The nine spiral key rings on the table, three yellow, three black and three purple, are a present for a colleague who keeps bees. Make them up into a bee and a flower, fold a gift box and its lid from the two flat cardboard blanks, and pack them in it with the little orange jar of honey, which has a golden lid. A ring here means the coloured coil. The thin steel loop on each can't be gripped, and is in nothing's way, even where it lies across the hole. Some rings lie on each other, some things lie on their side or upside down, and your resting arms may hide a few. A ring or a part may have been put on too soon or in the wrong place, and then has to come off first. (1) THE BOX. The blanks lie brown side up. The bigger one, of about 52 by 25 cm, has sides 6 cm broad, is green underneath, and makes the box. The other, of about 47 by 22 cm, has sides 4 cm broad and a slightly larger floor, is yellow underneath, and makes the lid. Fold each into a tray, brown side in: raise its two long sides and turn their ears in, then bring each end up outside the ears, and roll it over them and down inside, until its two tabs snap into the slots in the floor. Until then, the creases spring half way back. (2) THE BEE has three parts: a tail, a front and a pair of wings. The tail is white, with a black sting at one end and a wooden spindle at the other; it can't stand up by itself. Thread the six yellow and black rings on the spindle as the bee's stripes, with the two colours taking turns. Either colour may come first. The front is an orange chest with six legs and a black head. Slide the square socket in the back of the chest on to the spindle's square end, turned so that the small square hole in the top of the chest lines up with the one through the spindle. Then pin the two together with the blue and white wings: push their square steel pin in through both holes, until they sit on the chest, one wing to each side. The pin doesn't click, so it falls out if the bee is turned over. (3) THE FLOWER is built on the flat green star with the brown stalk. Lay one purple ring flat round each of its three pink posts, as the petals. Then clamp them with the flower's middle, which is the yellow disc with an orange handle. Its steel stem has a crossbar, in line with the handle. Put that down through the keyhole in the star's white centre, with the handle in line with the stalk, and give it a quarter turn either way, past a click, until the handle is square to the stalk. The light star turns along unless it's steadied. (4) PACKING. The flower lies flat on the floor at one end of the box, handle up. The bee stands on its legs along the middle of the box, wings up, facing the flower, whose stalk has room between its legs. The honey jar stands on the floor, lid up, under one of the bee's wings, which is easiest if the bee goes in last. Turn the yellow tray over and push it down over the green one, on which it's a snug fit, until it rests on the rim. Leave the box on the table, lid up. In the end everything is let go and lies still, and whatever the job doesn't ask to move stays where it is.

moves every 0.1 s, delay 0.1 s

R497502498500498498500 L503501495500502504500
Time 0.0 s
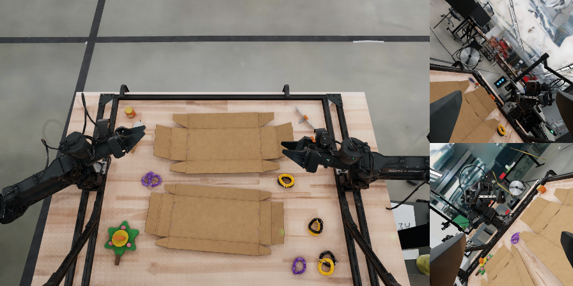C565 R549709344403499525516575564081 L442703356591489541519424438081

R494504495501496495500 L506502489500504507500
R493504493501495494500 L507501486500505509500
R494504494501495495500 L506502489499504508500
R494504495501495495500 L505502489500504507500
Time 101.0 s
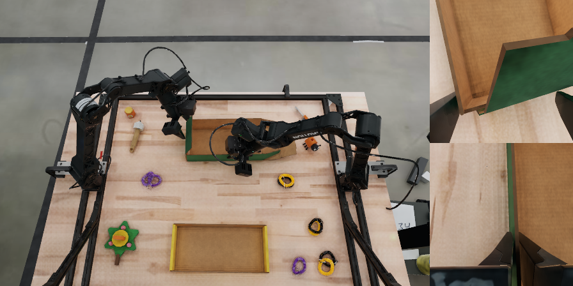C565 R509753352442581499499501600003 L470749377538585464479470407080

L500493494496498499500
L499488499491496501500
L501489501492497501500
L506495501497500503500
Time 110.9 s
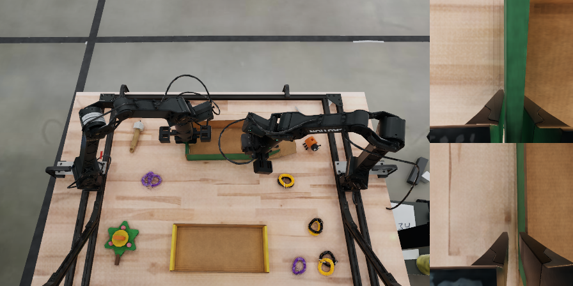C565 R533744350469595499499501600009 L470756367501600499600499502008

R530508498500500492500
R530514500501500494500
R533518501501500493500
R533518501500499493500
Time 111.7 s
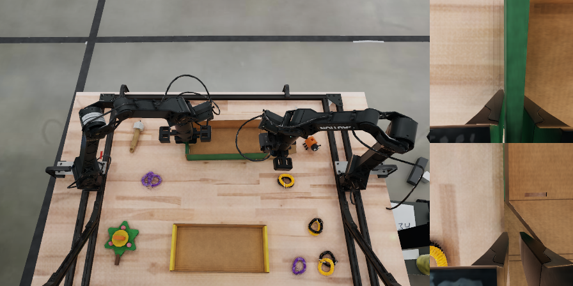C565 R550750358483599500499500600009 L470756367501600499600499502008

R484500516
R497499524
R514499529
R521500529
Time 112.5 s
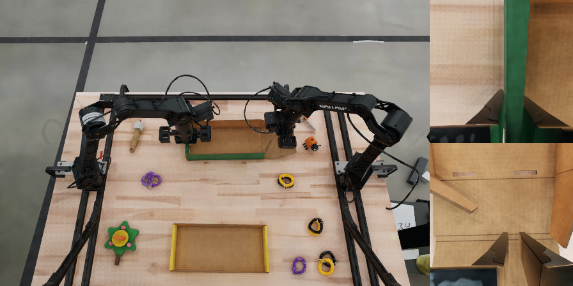C565 R558750378483598499499500600009 L470756367501600499600499502008

R501499534
R487500521
R479502505
R478502488
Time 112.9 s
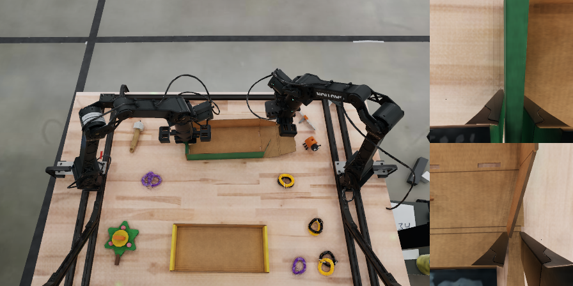C565 R555750386483599499499501600009 L470756368501600499600499503008

R481500481
R484501480
R478500481500499501494
R484499489500499501492
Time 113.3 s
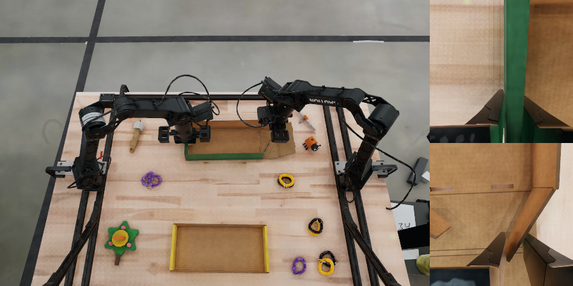C565 R550751380486599501502499600014 L469756367499600499600501502008

R491499494500498502492 L502500501
R506495492499497507491 L504500502
R520492487499497511490 L503500501
R518493489500498510490 L503500501
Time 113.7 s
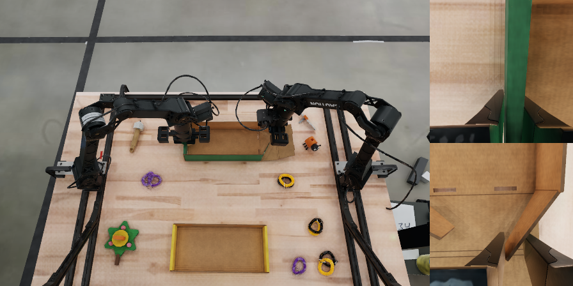C565 R552749377478598500500500600013 L470756367500600499600500500009

R520493491500499508493 L502500501
R522492491500499508495
R523493491500499508500 L500500502
R514497495500500504500
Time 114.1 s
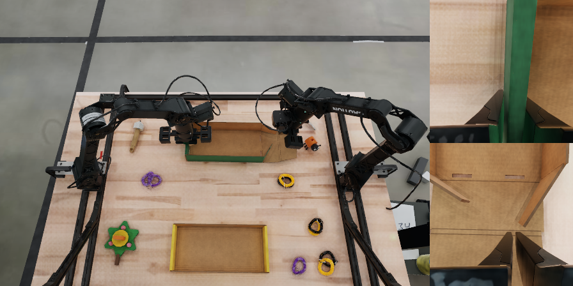C565 R560746373467594499498500600001 L470756367501600499600499502008

R511497496500500503505
R500500500500500500505
R500500500500500500500
hold
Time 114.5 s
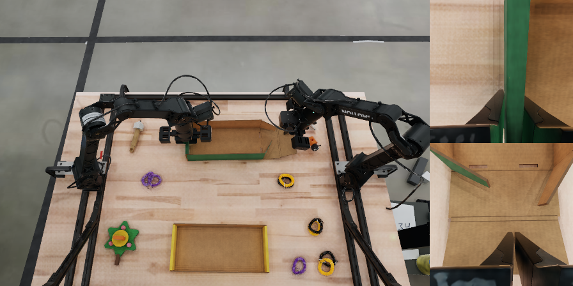C565 R562746372466594499498500600001 L470756367501600499600499502008

hold
hold
hold
R499504514500500496500
R498508527500500491500
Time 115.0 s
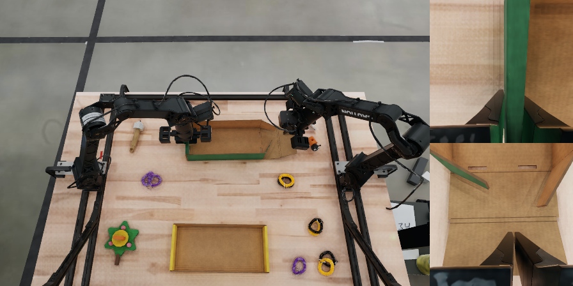C565 R562746374467594499499501600001 L470756367501600499600499502008

R497509535501500490500
R498509534500500490500
R484507522500500492500
R470505510500500494500
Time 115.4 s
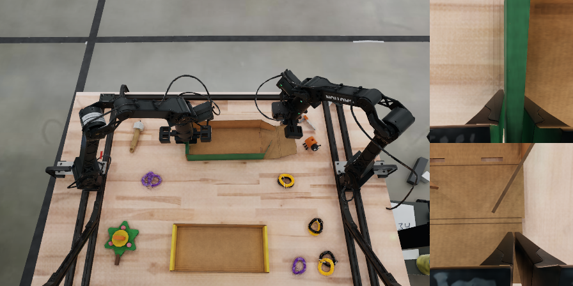C565 R560750386480598500498500600001 L470756367501600499600499502008

R471502503
R485501490
R494501479
R488501477
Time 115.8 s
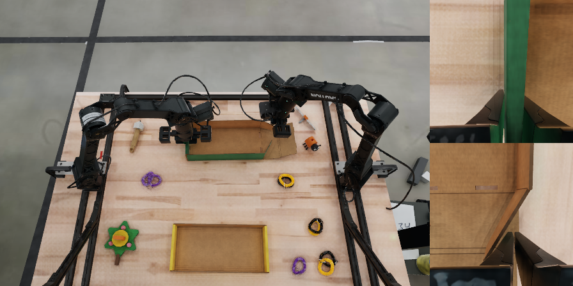C565 R552751383483598499498500600001 L470756367501600499600499502008

R481500483
R486499491
R495500497
R514496496500500504500
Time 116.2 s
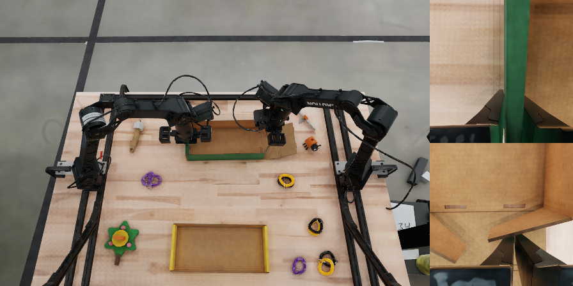C565 R547750378483598500499500600001 L470756367501600499600499502008

R527492492500500509500
R524493493500500508500
R522494492500500507500
R523493492500500508500
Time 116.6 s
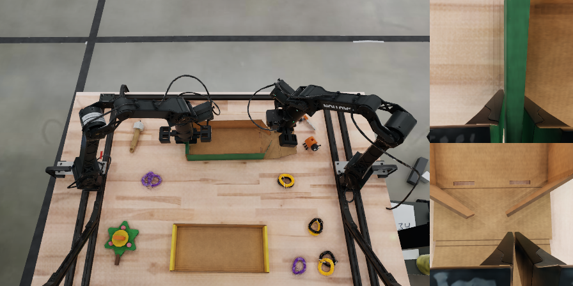C565 R556748375473596500499500600001 L470756367501600499600499502008

R524494492500500508500
R513496496500499504500
R510496497500500503500
R511496497500500504500
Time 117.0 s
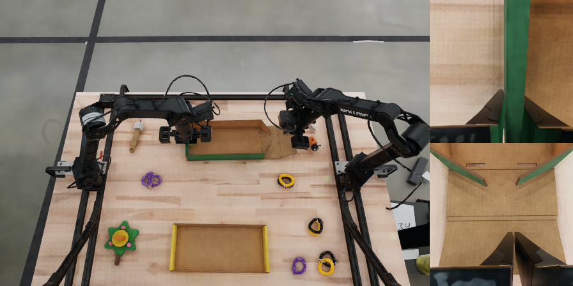C565 R563745373465594499498500600001 L470756367501600499600499502008

R513497495500500504500
R509497496500500503500
R507498497500500502500
R506499498
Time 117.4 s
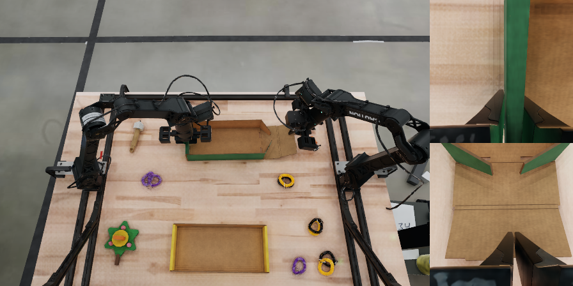C565 R567744372461592499499501600001 L470756367501600499600499502008

R505498499500500502500
R505498499
R504498499500500502500
R505499498
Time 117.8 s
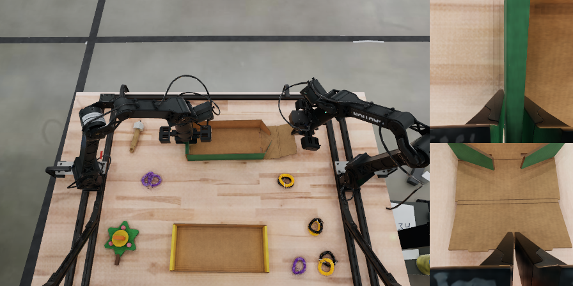C565 R569744371459591499499501600001 L470756367501600499600499502008

R503499499501500502500
hold
hold
hold
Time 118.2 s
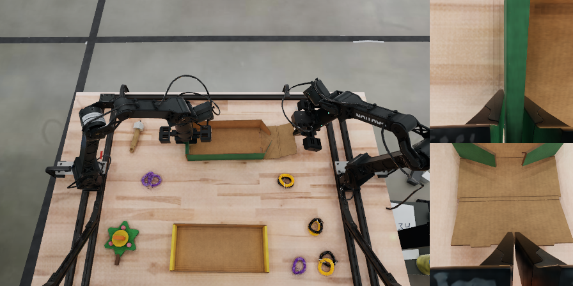C565 R570743371458591500499500600001 L470756367501600499600499502008

hold
R506505500500500503500
R513511500500500506500
R516514500499499508500
R516514501500499509500
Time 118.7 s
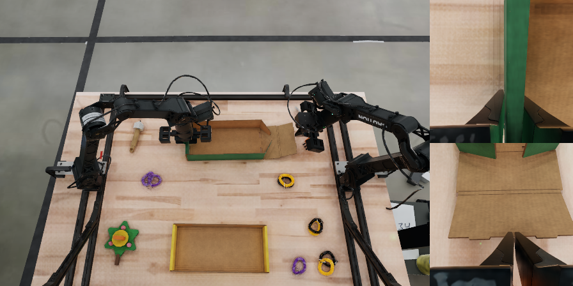C565 R574747371452588499499500600001 L470756367501600499600499502008

R507517501500500509500
R500519500500500508500
R495515499500500506500
R494509500500500504500
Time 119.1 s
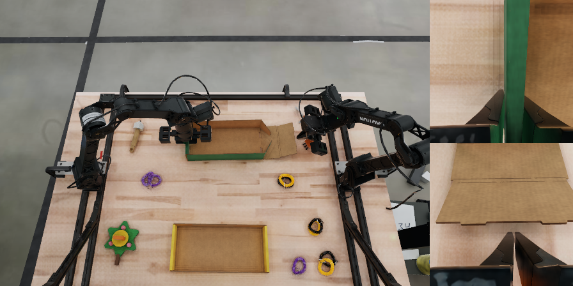C565 R575753371442582499499500600001 L470756367501600499600499502008

R493506500500500504500
R492506500500500504500
R492497499
R491487499
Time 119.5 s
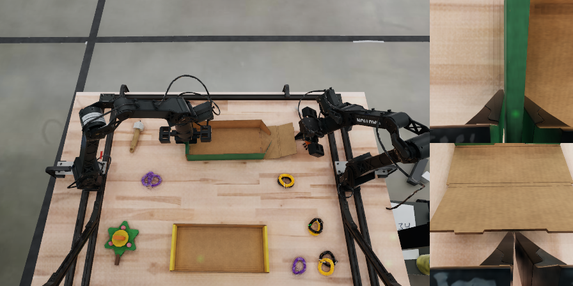C565 R572754371438579499498499600001 L470756367501600499600499502008

R490482501
R490482500
R490482500
R490481500
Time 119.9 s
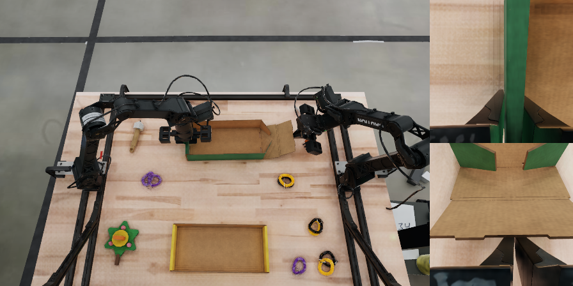C565 R569747371439579499498500600001 L470756367501600499600499502008

R487482500
R482481500
R480481500
R480481500
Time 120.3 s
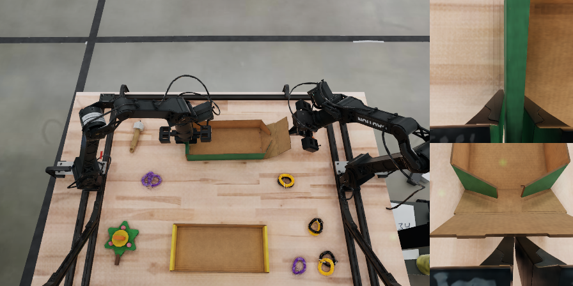C565 R562740371439579499498500600001 L470756367501600499600499502008

R484503496502495501514
R490525493504491501514
R493536491505489500524
R493535491506489500516
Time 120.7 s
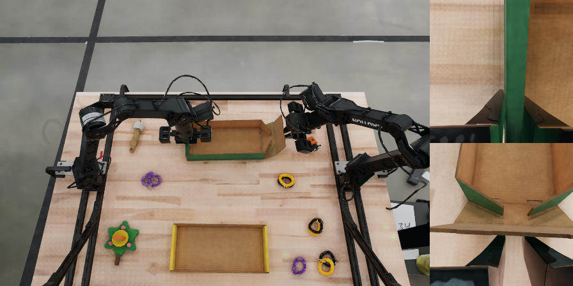C565 R557746368438579496488496599020 L470756367501600499600499502008

R493525492506489499521
R493514493507489497513
R493503495509487496517
R495498496510486496510
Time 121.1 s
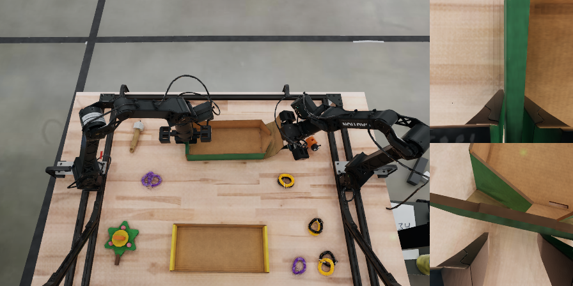C565 R555753365442581494473487595045 L470756367501600499600499502008

R495496496509485496515
R495496496509484496510
R495497498508485496511
R496498500508487497506
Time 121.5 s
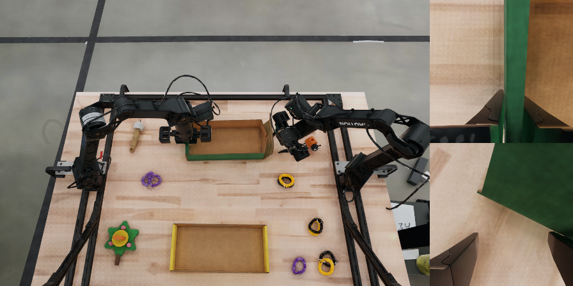C565 R553752364448585493452478585061 L470756367501600499600499502008

R496498501508487498509
R495498501508487498506
R495498500508487497509
R495498500508487497506
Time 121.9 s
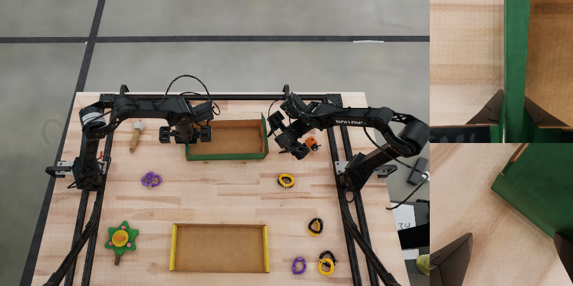C565 R552751364452587493437471572071 L470756367501600499600499502008

R498487502509486498500
R500477504510486498500
R493482505510485497500
R486493505509484495500
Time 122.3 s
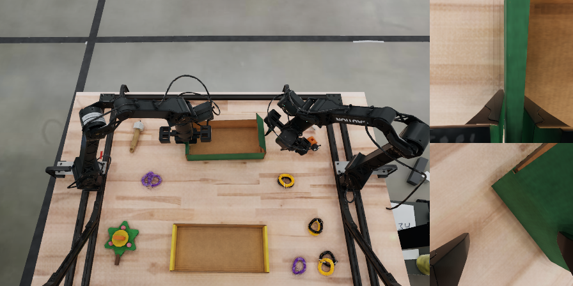C565 R550745365457590495423466554075 L470756367501600499600499502008

R484500505507485495495
R486501505506486495495
R487502505506487495492
R487503505506488495495
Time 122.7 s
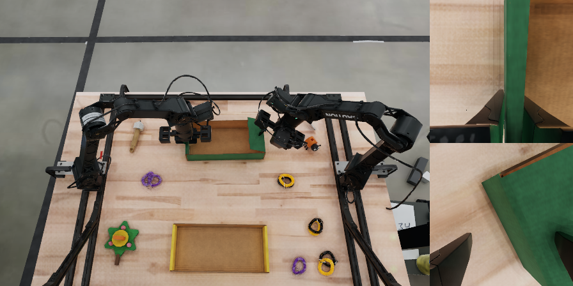C565 R545745367464593495412468535068 L470756367501600499600499502008

R490504504505488494490
R494504504505487494493
R496504504505487494489
R496504504505487494493
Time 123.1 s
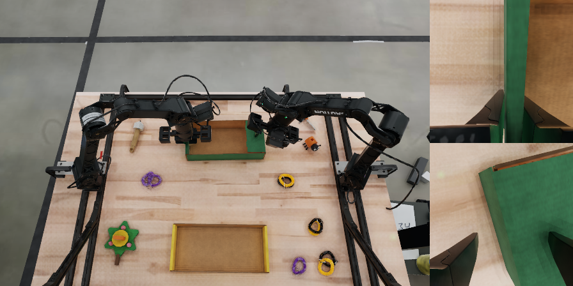C565 R541747369472596496405473516057 L470756367501600499600499502008

R494502504506487492479
R492502504507486490483
R495508502504491487482
R500515500501497485491
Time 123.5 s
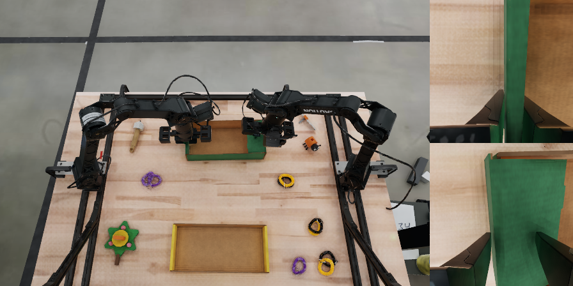C565 R539748370485599500401485497034 L470756367501600499600499502008

R503515500500501487494
R503511500500501492489
R504509500500500496490
R503508500500500498493
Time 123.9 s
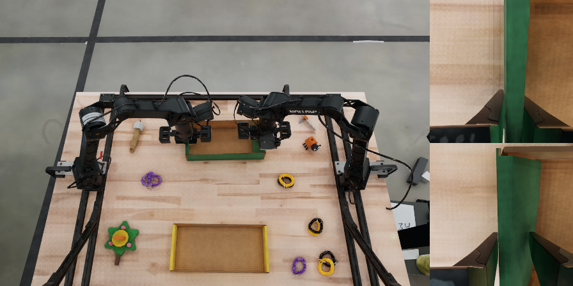C565 R540753370498600500400498499021 L470756367501600499600499502008

R503508500
R502505500500500498500
R502505500
R502505500
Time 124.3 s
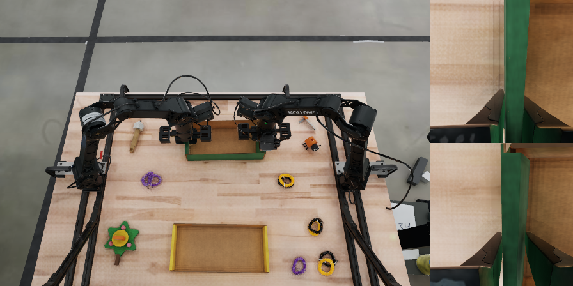C565 R541755370500600500400500498019 L470756367501600499600499502008

R503506500
R502505500
R502504500500500500481
R502502500500500500481
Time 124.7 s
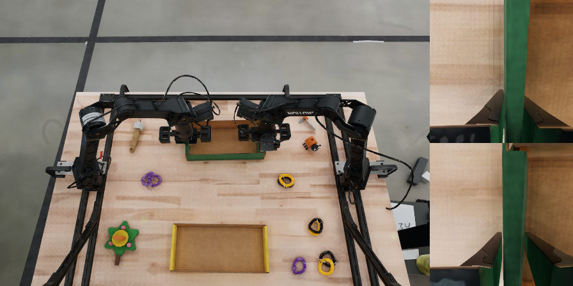C565 R542756370500600500400500499012 L470756367501600499600499502008

R502502499499500499489
R500501499500500500492
R500501500500500500492
R500501500500500500492
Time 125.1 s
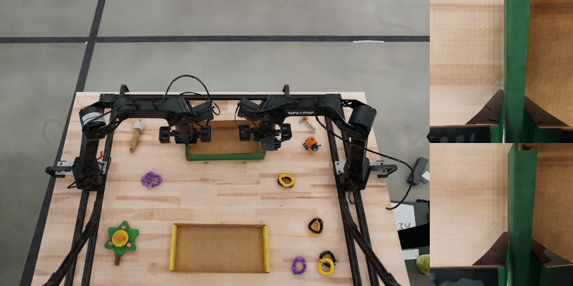C565 R542756370500600501400500499008 L470756367501600499600499502008

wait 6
R499496497 L499495498
R498492494 L498491496
R496494490499501500492 L496493493
R494496488 L495497491500501500492
R494499486500502500492 L495501491500502500492
R495500486500503500492 L496500492
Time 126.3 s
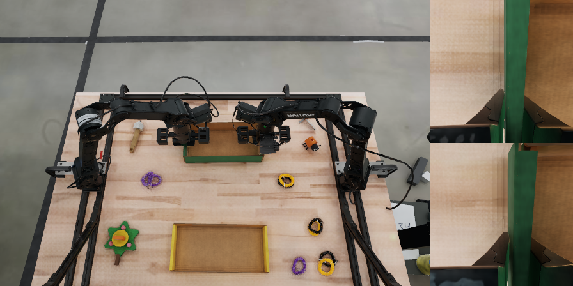C565 R540755366500600500400500500008 L468754364500600499600500500008

R495500485 L495500492501502500492
R495499487500502500492 L496500493501502500492
R496503490 L497503494
R497506494 L498506496
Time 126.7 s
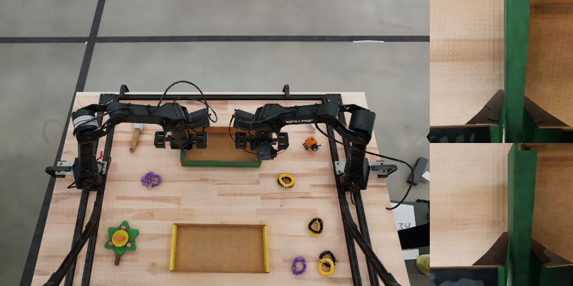C565 R538756361500600500400500503008 L466755361500600499600500498008

R499504497500500500514 L499505498500500499514
R500501499500500500514 L500501500500500499514
R500501500500500500512 L500500500500500500512
hold
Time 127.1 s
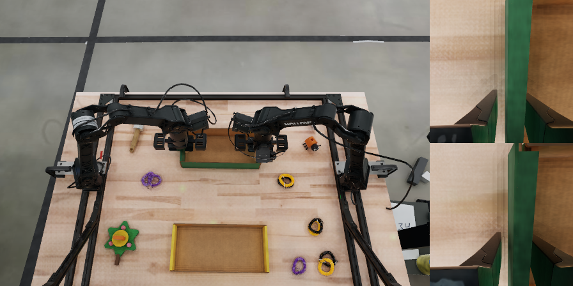C565 R538757360501600500400501503021 L466756360500600500600500498021

hold
hold
hold
R500493500500500500514 L500494500500500500514
R500487500500500500514 L501488500500500500514
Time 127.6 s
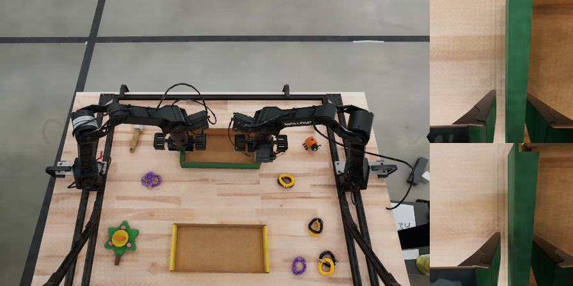C565 R538757360500600500400500503026 L466756361501600500600499498026

R499484500500500501509 L500484500500500500510
R500484500 L500484500
R500488500 L500488500
R499488500500500500515 L500488500500500499514
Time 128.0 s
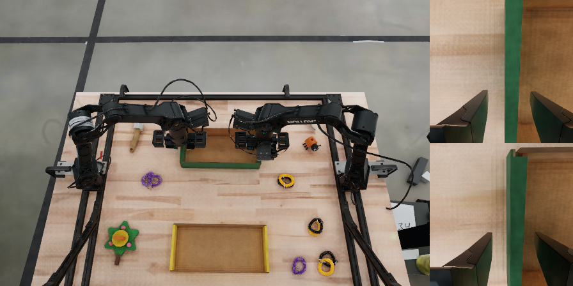C565 R538751360500600500400500503035 L466750361500600500600500498035

R500486500500500500515 L500486500500500499514
R500484500500500500509 L500484500500500500509
R500484500 L500484499
R500488500 L500488500
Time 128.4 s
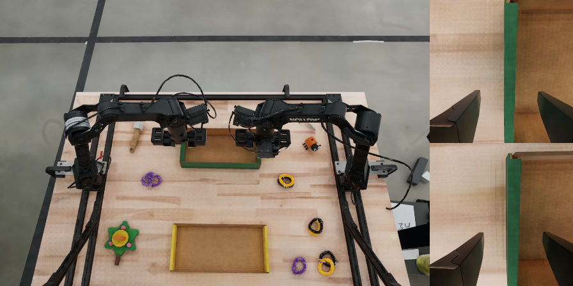C565 R538745360500600500400500503050 L466744360500600500600500498048

R499487500500500501531 L500488500500500500531
R500486500500500500531 L500486500500500500531
R499486500500500500520 L500486499500500500521
R500493500 L500493500500500500505
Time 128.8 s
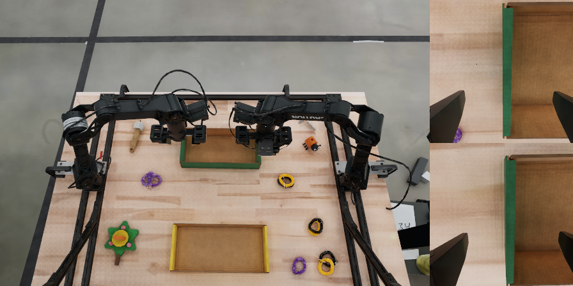C565 R538740360500600500400500503080 L466739360500600500600500498078

R499498500 L500498500
R499499500
R500499500
R499500499
R497501494501501501500
R495501488
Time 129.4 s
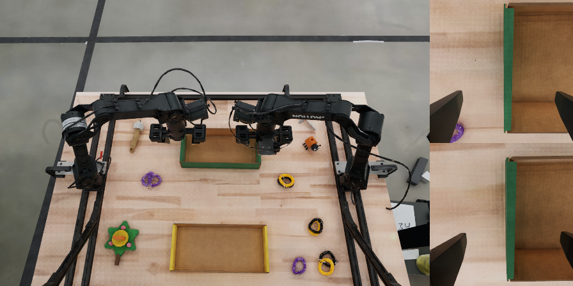C565 R538740359500600500400500503080 L466739360500600500600500498079

R493502481500503502500
R492502474500504502500
R490503468500505503500
R490503462499505503500
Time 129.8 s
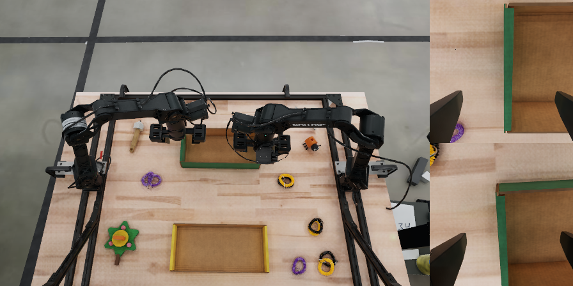C565 R534741349497600501400497508080 L466739360500600500600500498079

R491504457499506503500
R493505452499506503500
R496506449498507503500
R499505446497508504500
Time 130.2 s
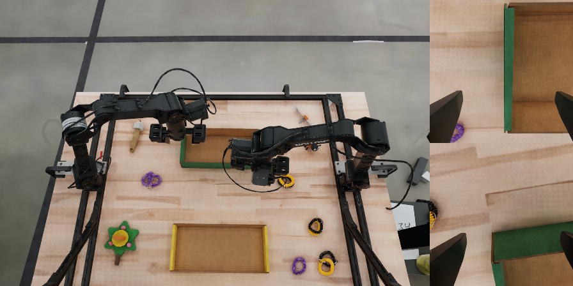C565 R532743331493600500402493516080 L466739360500600500600500498079

R503505444497508504500
R507505443496508503500
R511506442495508503500
R516506442495508503500
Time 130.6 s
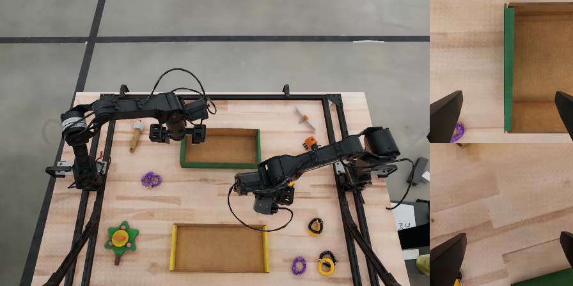C565 R535745308488599496404490527080 L466739360500600500600500498079

R520506444494507502500
R523506446494507501500
R526505450494508501500
R528504453494508500500
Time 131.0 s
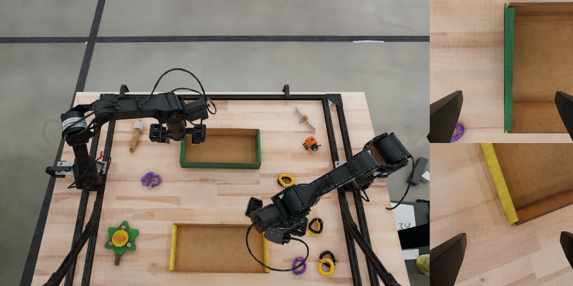C565 R544747286485598490408490538080 L466739360500600500600500498079

R530505457493507499500
R530505461494506499500
R530505466494505499500
R529503471495505499500
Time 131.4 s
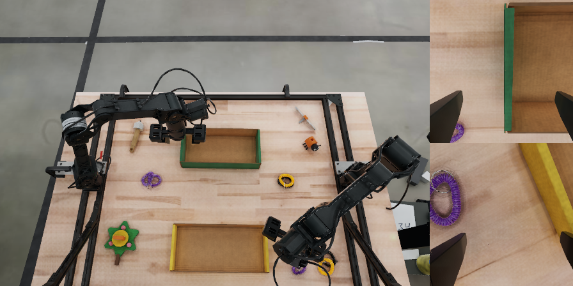C565 R556749271485597483411494546080 L466739360500600500600500498079

R526503476495505498500
R523503480496504498500
R519502485497503498500
R514502489498502499500
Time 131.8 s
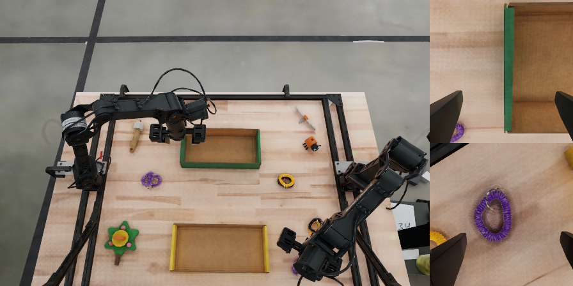C565 R566751263486597479414499551080 L466739360500600500600500498079

R508501494
R503500497
hold
hold
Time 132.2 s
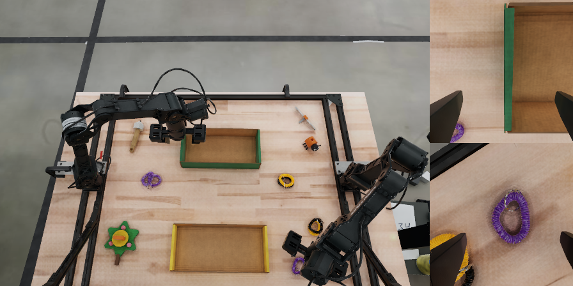C565 R568751261487597478415500552080 L466739360500600500600500498079

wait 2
L501500497500501500500
L502499488500505500500
L503499474500510500500
L503500461500515500500
L501501450500520500500
L497501442500523500500
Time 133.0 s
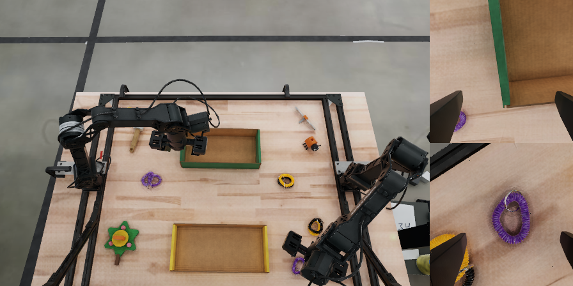C565 R568751261487597478415500552080 L467739346500600500598500479079

L491501436500526500500
L485501431500529500500
L478502430500531500500
L470502430500533500500
